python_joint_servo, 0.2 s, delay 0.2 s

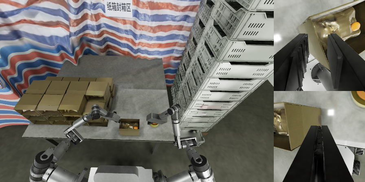R joints 142 -83 -77 -90 40 121 37, 419 -172 195, 13 41 -90, 0 -91 -42, 0. L joints 31 85 -61 -90 -53 96 -52, 430 98 188, 10 -43 -90, -35 -86 38, 23. Camera -76 -65 1245, 62 1 -78, 3 -100 1
right.servo_j([2.477, -1.457, -1.346, -1.578, 0.700, 2.116, 0.639])
right.gripper.move(0.000)
left.servo_j([0.533, 1.492, -1.064, -1.576, -0.929, 1.669, -0.910])
left.gripper.move(0.023)

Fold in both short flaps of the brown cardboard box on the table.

right.servo_j([2.519, -1.536, -1.412, -1.517, 0.638, 2.049, 0.673])
left.servo_j([0.604, 1.524, -1.138, -1.677, -0.840, 1.766, -1.249])
left.gripper.move(0.021)
